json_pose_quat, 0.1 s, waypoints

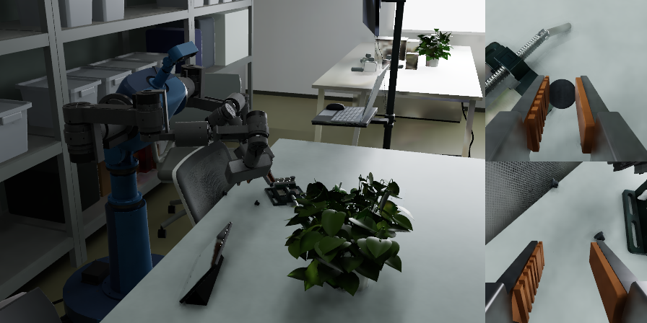R 427 -123 131, -37 62 -69, 79 61 11, 28. L 484 -3 98, 62 -23 -75, -34 -94 1, 16. Camera 988 -1676 805, -32 88 -34, 94 34 0
{"right": {"position": [0.427, -0.123, 0.131], "rotation": [0.325, -0.387, -0.835, -0.219], "gripper": 0.028}, "left": {"position": [0.484, -0.003, 0.098], "rotation": [0.064, 0.921, -0.158, 0.350], "gripper": 0.016}}

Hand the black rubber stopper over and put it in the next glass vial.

{"right": {"rotation": [0.330, -0.385, -0.834, -0.217]}, "left": {"position": [0.488, 0.004, 0.097], "rotation": [0.057, 0.925, -0.141, 0.347], "gripper": 0.013}}
